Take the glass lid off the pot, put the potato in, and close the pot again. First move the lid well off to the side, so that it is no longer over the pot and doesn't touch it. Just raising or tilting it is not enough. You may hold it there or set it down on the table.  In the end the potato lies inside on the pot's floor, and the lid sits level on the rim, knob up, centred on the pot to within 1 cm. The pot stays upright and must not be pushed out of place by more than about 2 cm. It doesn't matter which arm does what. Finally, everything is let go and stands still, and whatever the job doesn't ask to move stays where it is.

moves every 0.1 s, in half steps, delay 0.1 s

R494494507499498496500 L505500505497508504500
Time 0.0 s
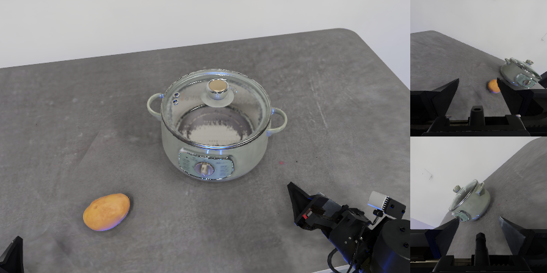C550 R544625324460524589573566515089 L418625299503524597590456508088

R489488512498496491500 L511498508494514509500
R478464526500490482500 L525492517492532521500
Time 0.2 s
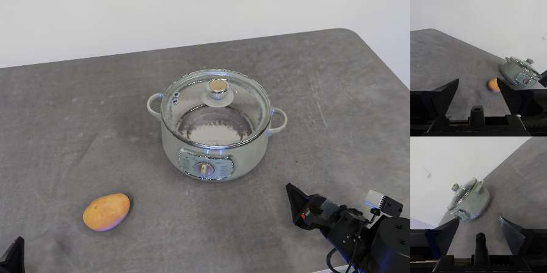C550 R543628324459530586575565513089 L418626299506528596590457507088

R469434541503486476500 L536486526490546529500
R457408559506480469500 L542488533489558534500
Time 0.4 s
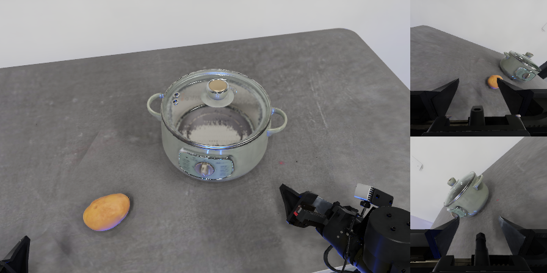C550 R540626327458536583579560514089 L420626301515534593593464498088

R449408569504476462500 L546490534488564538500
R444412574500474457500 L546496534488566540500
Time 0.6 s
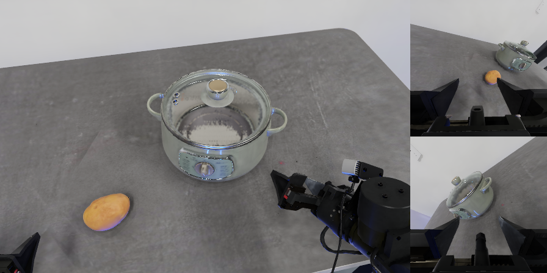C550 R536619333456542579584551519089 L424626305529541586595473481088

R444420574497474454500 L545502531486566540500
R445428572495474454500 L545510528484564538500
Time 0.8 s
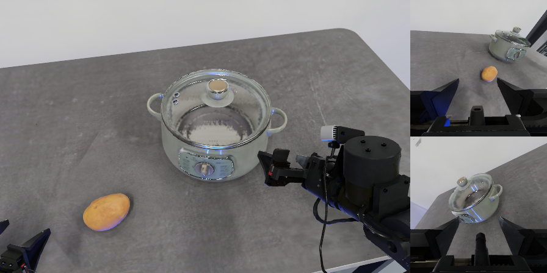C550 R530613340456550574588540526089 L428625309540550577592483464088

R445432572495474454500 L546514526482564537500
R445438572493474454500 L544518523482564537500
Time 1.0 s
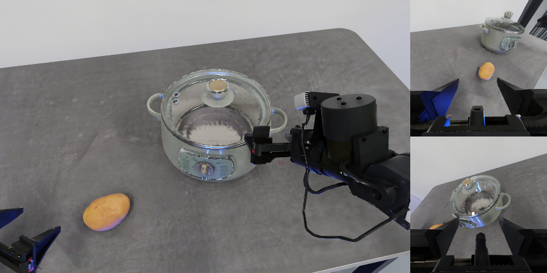C550 R525608346457559568591528532089 L432626312547559565585490447088

R445438572493474454500 L541522520480564537500
R450450563494478460500 L535524517480560537500
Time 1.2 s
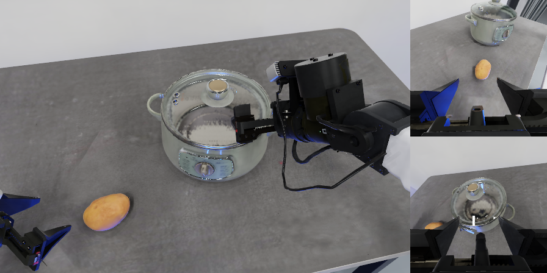C550 R519603354461567563591516539089 L436628315552568551573496432088

R458458555495480466500 L532526515481558535500
R472468539497486475500 L523522509485544525500
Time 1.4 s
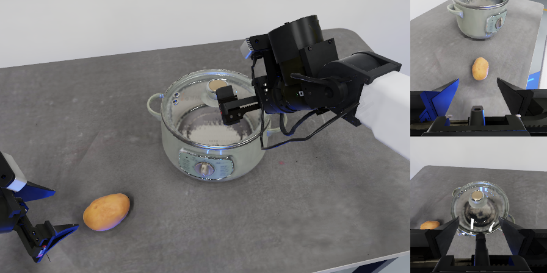C550 R515601359465573558589507545089 L439630318552577538560499420088

R480474527499490484500 L516518501488530518500
R489480514502494492500 L509510498494516509500
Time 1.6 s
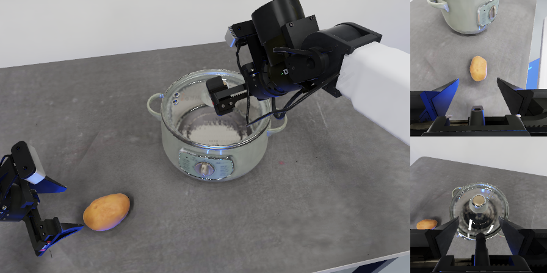C550 R513600361467576556588503548089 L441631318550581530552500414088

R492482511 L505504495497508504500
R494480509 L501502496
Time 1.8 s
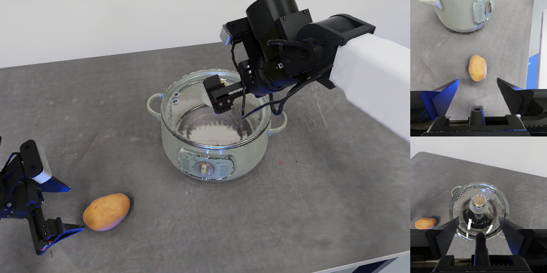C550 R513600361468577555587502549089 L441632318550582528550500413088

R494478509
R494480509
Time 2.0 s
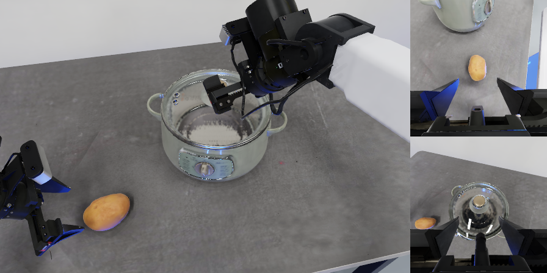C550 R513600361468577555587501549089 L441632318550582528549500413088

R494480509
R495486505
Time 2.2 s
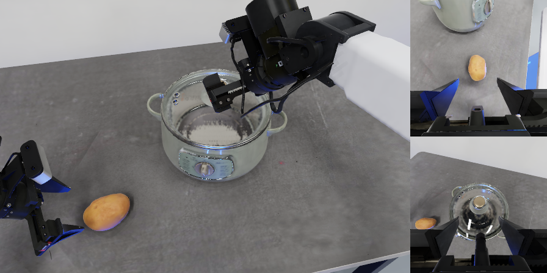C550 R513599362468577556587501549089 L441632318550582528549500413088

R497490504
R499496504
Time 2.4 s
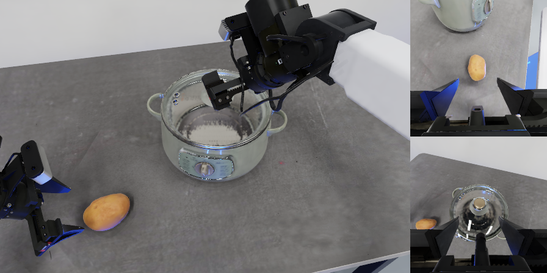C550 R513598362468576556587501549089 L441632318550582527549500413088

R500498502
hold
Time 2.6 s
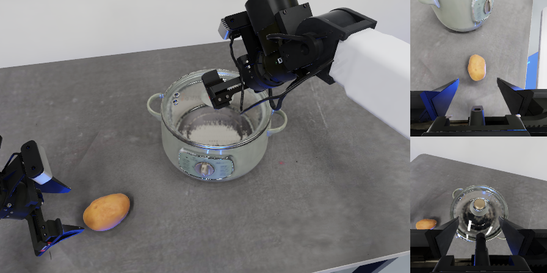C550 R512598362467576556587501549089 L441632318550582527549500413088

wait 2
R496504507 L507506504498498500500
R493508513 L513514507
R489522526 L525534517497496505500
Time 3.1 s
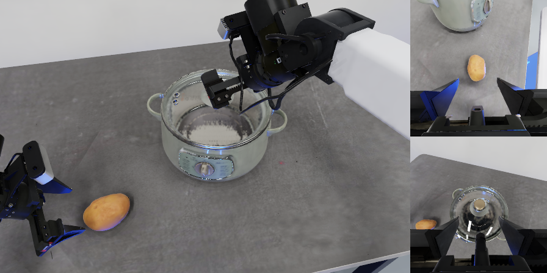C550 R512598363467576556587501549089 L442633318550582526548499412088

R485530536 L532550525494494511500
R479540545 L535564530494492511500
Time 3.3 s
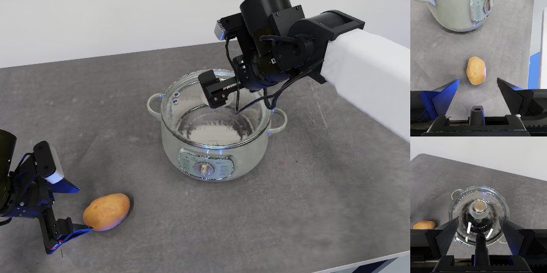C550 R510602366468576556587501549089 L446637320548584525548498412088

R476544546 L534568531496490509500
R480540539 L529560528499492506500
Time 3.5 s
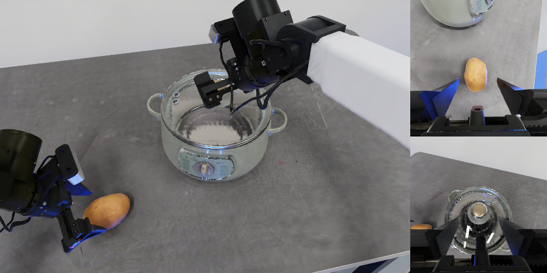C550 R508606371468576556587501549089 L450644323545586524550498413088

R485532532 L522552523499494504500
R489520524 L513538517
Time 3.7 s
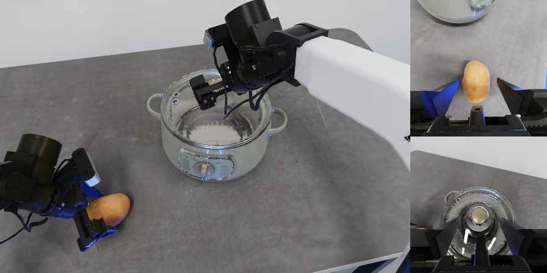C550 R507610373468576556587501549089 L452649325545586524551497414088

R492518519 L510530512
R496510511 L505516507
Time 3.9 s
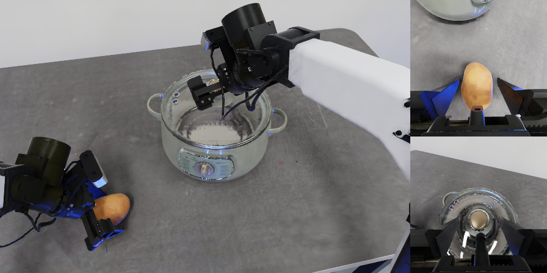C550 R506611375468576557587500549089 L454651326544586524551498414088

R499504506 L500508502
L496506501
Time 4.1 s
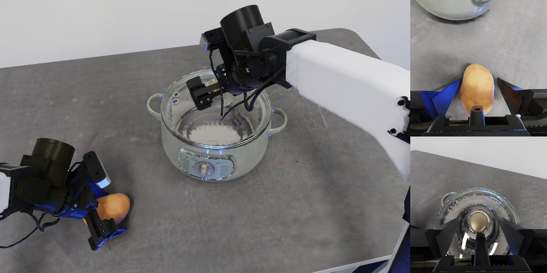C550 R506612376468576557587500549089 L454652326545586524551498414088

L496506499
L496504499
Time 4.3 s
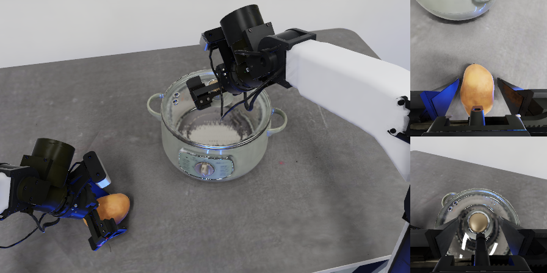C550 R506612376468576557587500549089 L454652326545586524551498414088

L496504499
L498502502
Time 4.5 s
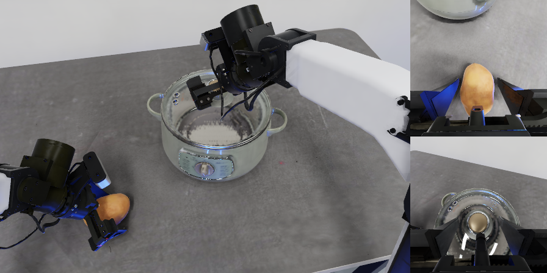C550 R506612376468576557587501549089 L454652326544587524552498414088

hold
hold
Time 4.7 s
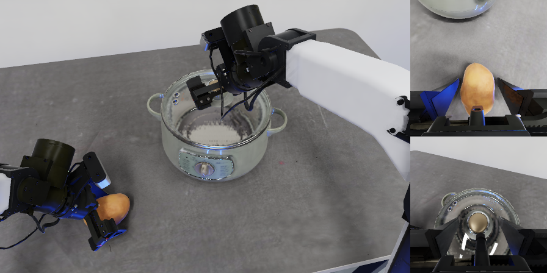C550 R506612376468576557587501549089 L454652326543587525552498415088

hold
R500500500500500498460 L500502500500500500460
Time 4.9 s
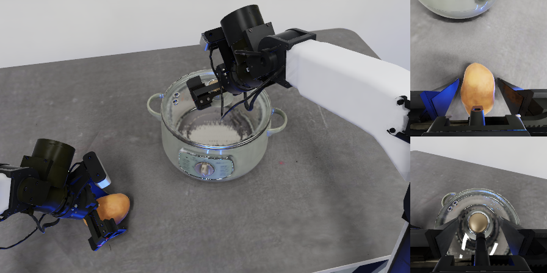C550 R506612376468576557587501549089 L454652326543587525552498415088

R500500500500500498460 L500502500500500500460
R500502498500500498460 L500500500500500500460
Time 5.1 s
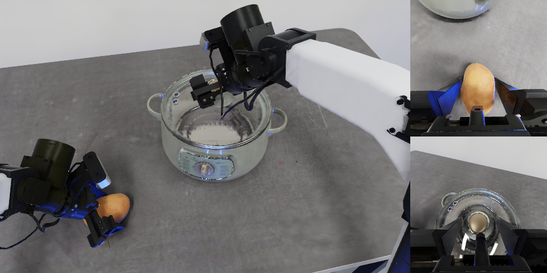C550 R506612376468576557587501549056 L454652326543587525552498415058

R500502498498500500460 L498500500500500500460
R502502500500502498460 L500500500500500500460
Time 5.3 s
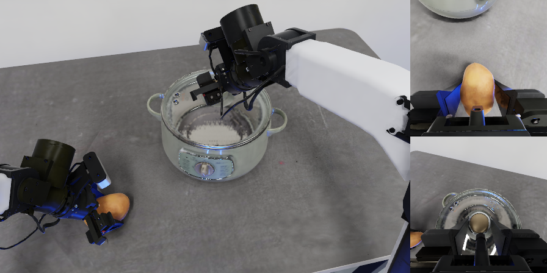C550 R505612376467576556587501549045 L454652326543587525552498415058

R502502498500502498460 L500500500500500500460
R502502500500502498460
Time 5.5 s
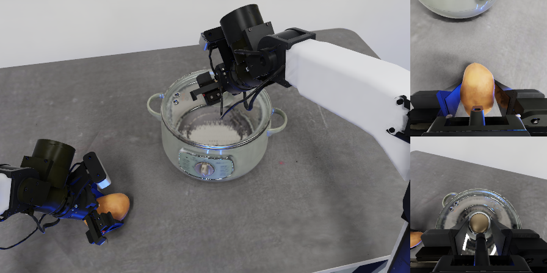C550 R505612376467576556587501549045 L454652326543587525552498415057

R502482500 L500482500
R502462500 L500462498
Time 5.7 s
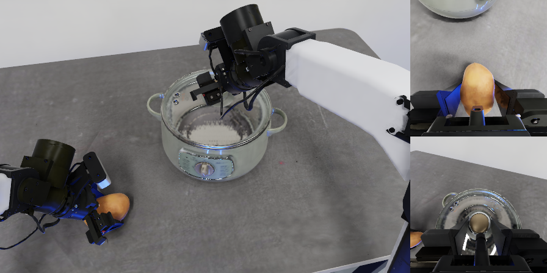C550 R506612376468577556587501549045 L454652326543587524552498415057

R504426501 L500428500
R505392507505500503490 L502408502
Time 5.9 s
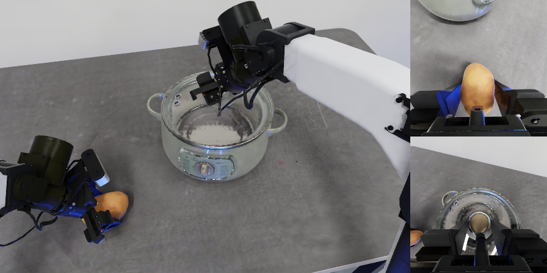C550 R507610374471580553588499548045 L454646326543587525552498415057

R540384516509498508490 L502388500503494496490
R580400518509498508490 L505376497506488493460
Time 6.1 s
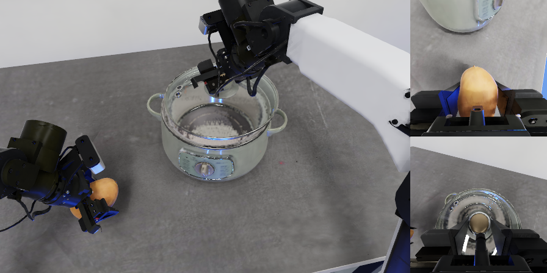C550 R508600375470579554587500549045 L454636327543586527553499415053

R617438516507500506490 L520374510508482491460
R627454518509498504490 L536378526508480489460
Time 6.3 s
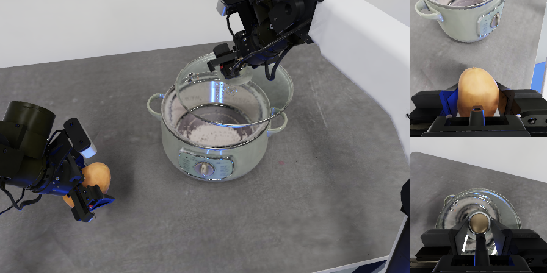C550 R521596377472580553589500546045 L455623328544584532557501418053

R621462516511494508490 L560406547506478489460
R613470515511492508490 L575428564506476489490
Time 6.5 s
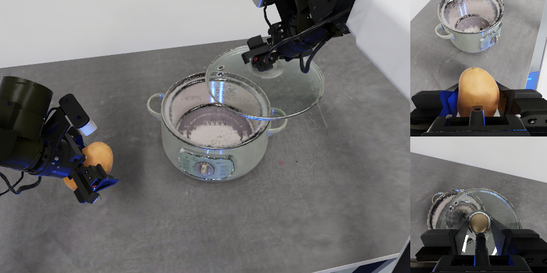C550 R535595379473580554589500545045 L460613332545581537562502421052

R616470513511492508490 L588466577508476489490
R615468515511492506490 L593482586510474490490
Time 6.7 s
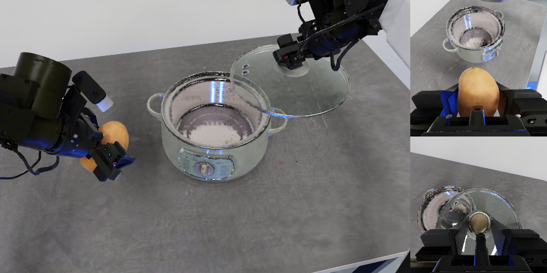C550 R548595379472580553589501545045 L469610339545579541567501426052

R615468517511490506490 L598492591512474490490
R612468521513490507490 L597494593513474488490
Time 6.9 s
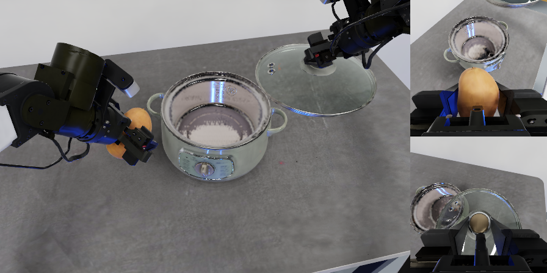C550 R561595380473580553590501544045 L479610347543577547572501431051

R603470517513490507490 L597496595513476486490
R595470515513490507490 L597496595513476488490
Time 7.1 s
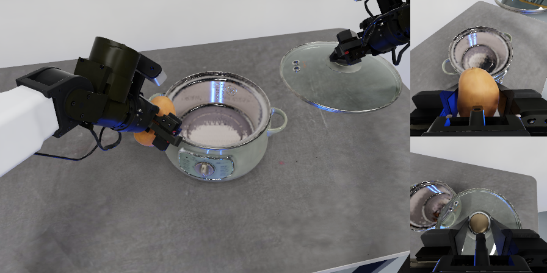C550 R573595382473580553590501544045 L488611355543574552577501436051

R561468512513488509490 L590494588512478490490
R534468511513488509490 L584496578510480490490
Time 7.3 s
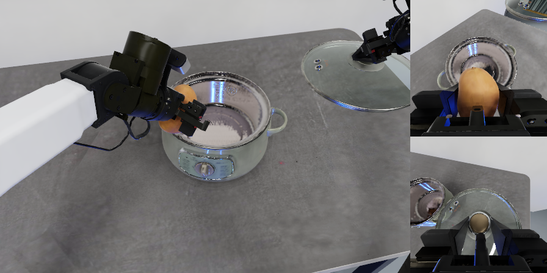C550 R583595383473580554590501544045 L498611364542571557580501440051

R500468508513488509490 L558498559507486493490
R486468507513490509490 L537502540502492498490
